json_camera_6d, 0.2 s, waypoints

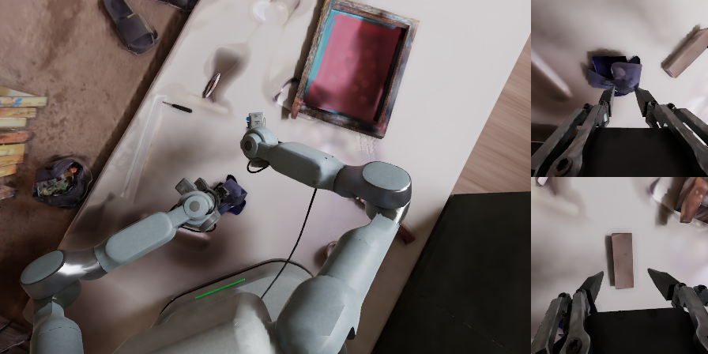R -22 -118 1244, -2 -10 99, 100 -9 1, 79. L -147 65 1196, 11 -5 99, 70 -71 -11, 35. Camera 1321, 0 -7 -100
{"right": {"position": [-0.022, -0.118, 1.244], "rotation": [-0.086, -0.991, -0.104, 0.996, -0.087, 0.009], "gripper": 0.079}, "left": {"position": [-0.147, 0.065, 1.196], "rotation": [-0.708, -0.705, 0.039, 0.698, -0.707, -0.113], "gripper": 0.035}}

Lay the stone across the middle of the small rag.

{"right": {"position": [-0.022, -0.118, 1.244], "rotation": [-0.087, -0.991, -0.104, 0.996, -0.088, 0.009], "gripper": 0.080}, "left": {"position": [-0.171, 0.084, 1.185], "rotation": [-0.695, -0.718, 0.039, 0.708, -0.693, -0.137], "gripper": 0.036}}
